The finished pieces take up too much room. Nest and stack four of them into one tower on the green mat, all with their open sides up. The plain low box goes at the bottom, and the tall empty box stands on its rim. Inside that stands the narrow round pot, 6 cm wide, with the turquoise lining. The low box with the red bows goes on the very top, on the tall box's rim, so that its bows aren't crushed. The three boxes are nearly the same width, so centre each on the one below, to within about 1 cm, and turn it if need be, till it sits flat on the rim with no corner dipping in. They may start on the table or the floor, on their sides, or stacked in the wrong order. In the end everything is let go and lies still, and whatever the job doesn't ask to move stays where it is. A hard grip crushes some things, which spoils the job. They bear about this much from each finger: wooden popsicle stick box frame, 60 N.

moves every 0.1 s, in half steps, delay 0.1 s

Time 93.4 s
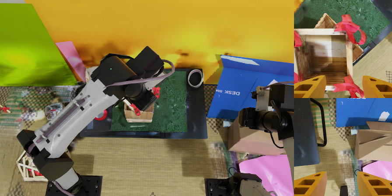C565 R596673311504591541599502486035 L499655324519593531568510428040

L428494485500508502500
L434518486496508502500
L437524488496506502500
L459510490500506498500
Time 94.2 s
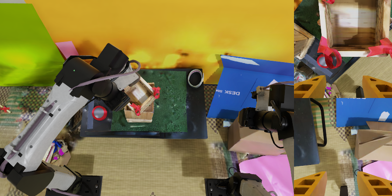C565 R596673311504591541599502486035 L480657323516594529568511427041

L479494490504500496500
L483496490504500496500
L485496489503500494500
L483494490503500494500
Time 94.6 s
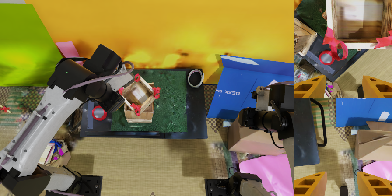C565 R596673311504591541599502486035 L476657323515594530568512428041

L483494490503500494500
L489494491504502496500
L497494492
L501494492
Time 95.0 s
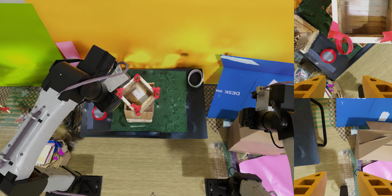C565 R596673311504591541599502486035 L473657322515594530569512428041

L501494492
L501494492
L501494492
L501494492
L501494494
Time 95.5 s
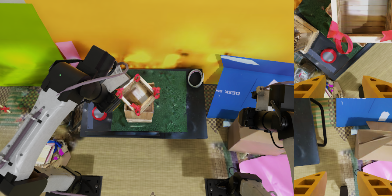C565 R596673311504591541599502486035 L473657322516594531569512428041

L502496496
hold
hold
hold
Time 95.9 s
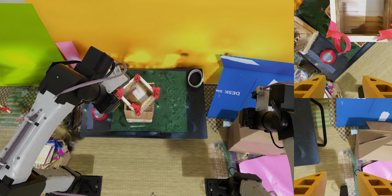C565 R596673311504591541599502486035 L473656321518593531568511428041

hold
hold
hold
hold
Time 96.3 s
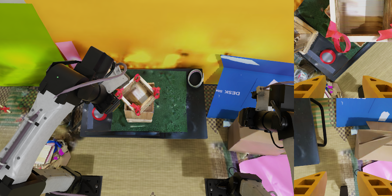C565 R596673311504591541599502486035 L473656321518593531568511428041

hold
hold
hold
hold
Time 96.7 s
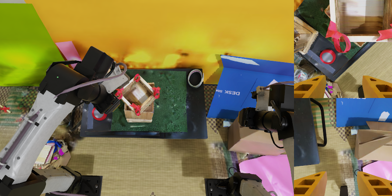C565 R596673311504591541599502486035 L473656321518593531568511428041

hold
hold
hold
hold
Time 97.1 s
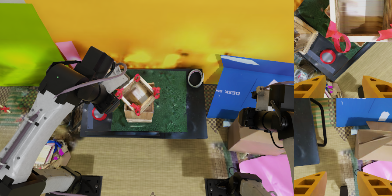C565 R596673311504591541599502486035 L473656321518593531568511428041

done
